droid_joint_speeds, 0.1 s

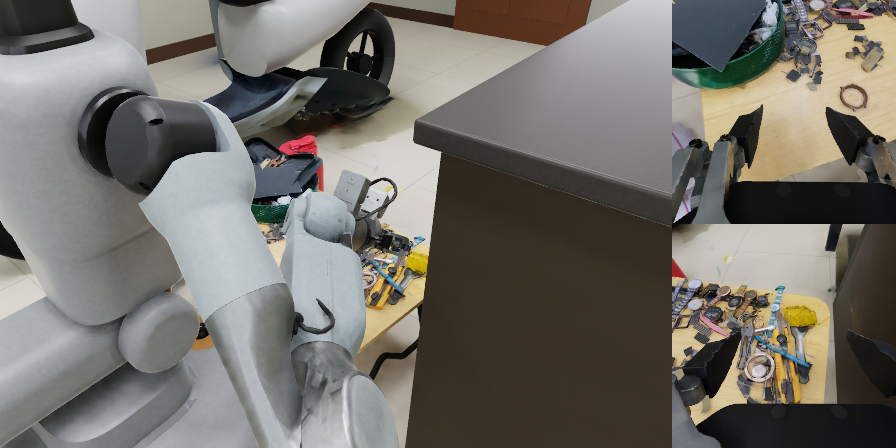R joints -80 38 17 137 62 -30 40, 423 -214 157, 81 12 -58, 13 -99 -2, 92. L joints 108 -53 -38 -139 -29 38 0, 314 207 96, 67 -26 -69, -38 -93 -2, 59. Camera -276 -670 752, 63 53 -56, 64 -77 0

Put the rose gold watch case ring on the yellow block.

[0.00, 0.00, 0.00, 0.00, 0.00, 0.00, 0.00, 0.00, -0.54, 0.18, 0.83, 0.08, -0.17, 0.18, -0.68, 0.37]
